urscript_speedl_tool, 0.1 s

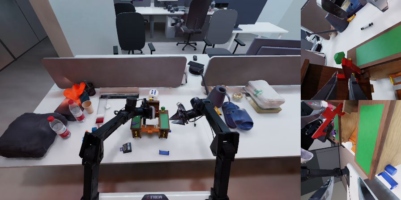R 143 671 467, -89 45 -7, 45 89 3, 34. L 35 675 546, 87 35 34, -1 71 -70, 19. Camera 865, 1 72 69, 100 -1 0

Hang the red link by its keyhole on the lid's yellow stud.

speedl(in_tool([0.000, 0.000, 0.000, 0.00, 0.00, 0.00]), a=5) # right
rq_move(153) # right
speedl(in_tool([-0.001, -0.001, -0.008, 0.00, 0.00, 0.00]), a=5) # left
rq_move(243) # left
